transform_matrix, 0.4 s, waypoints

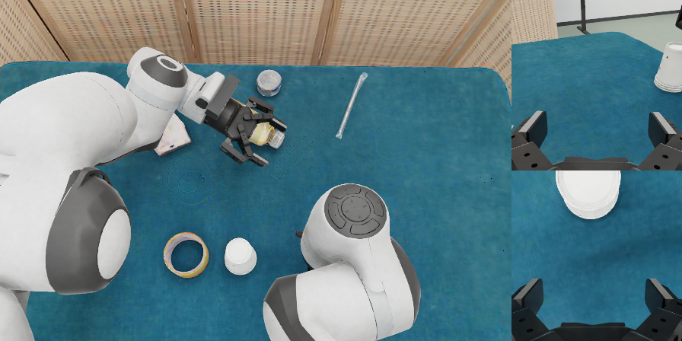R 347 -104 122, -1 0 -100, -98 20 1, 85. L 589 -7 130, -34 -88 -32, -93 36 0, 85. Camera 212 -7 860, 40 4 -92, 9 -100 -1
right matrix: -0.201 -0.980 -0.012 0.347 -0.980 0.201 -0.001 -0.104 0.003 0.012 -1.000 0.122; gripper: 0.085
left matrix: -0.116 -0.933 -0.340 0.589 -0.300 0.359 -0.884 -0.007 0.947 0.000 -0.322 0.130; gripper: 0.085

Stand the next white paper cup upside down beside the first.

right matrix: -0.196 -0.981 -0.005 0.334 -0.981 0.196 -0.001 -0.196 0.002 0.005 -1.000 0.121
